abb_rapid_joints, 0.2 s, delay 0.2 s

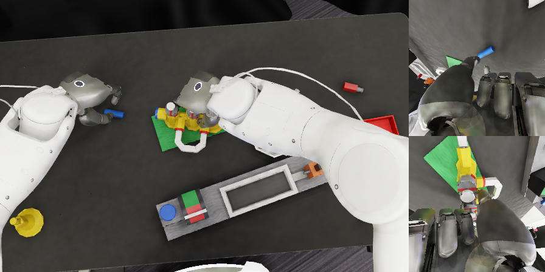R joints 102 -5 -58 66 -68 -11 2, 522 2 69, 0 1 -100, -85 -53 0, 30, tips -49 -79 199, -47 -118 198, -28 -76 99, -8 -78 92, 10 -84 81. L joints 65 -36 7 56 -116 11 14, 561 201 52, -3 -14 -99, 96 -28 1, 23, tips -42 83 198, -40 113 198, -19 77 101, 2 79 94, 19 86 84. Camera 241 7 956, 25 -2 -97, -10 -100 0
T_ROB_R: MoveAbsJ [102.1,-4.7,-58.0,66.2,-68.3,-11.1,2.4], vmax, fine, tool0;
T_ROB_R: g_MoveTo 29.7;
T_ROB_R: Set_thumb [-48.7,-79.3,198.8];
T_ROB_R: Set_index [-47.2,-117.6,197.7];
T_ROB_R: Set_middle [-27.8,-76.2,99.2];
T_ROB_R: Set_ring [-7.8,-78.0,92.4];
T_ROB_R: Set_little [10.2,-84.1,81.3];
T_ROB_L: MoveAbsJ [65.0,-36.1,7.5,56.1,-116.2,10.7,13.8], vmax, fine, tool0;
T_ROB_L: g_MoveTo 22.9;
T_ROB_L: Set_thumb [-42.4,83.2,197.9];
T_ROB_L: Set_index [-40.3,113.4,197.6];
T_ROB_L: Set_middle [-18.6,77.5,101.1];
T_ROB_L: Set_ring [1.5,79.4,94.4];
T_ROB_L: Set_little [19.5,85.8,83.7];

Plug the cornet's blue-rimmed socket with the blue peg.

T_ROB_R: g_MoveTo 0.0;
T_ROB_R: Set_thumb [-48.6,-79.2,198.8];
T_ROB_R: Set_index [-47.2,-117.5,197.7];
T_ROB_L: MoveAbsJ [62.8,-31.8,7.0,46.0,-117.6,5.5,18.1], vmax, fine, tool0;
T_ROB_L: g_MoveTo 25.4;
T_ROB_L: Set_thumb [-42.1,83.9,197.6];
T_ROB_L: Set_index [-40.2,113.1,197.4];
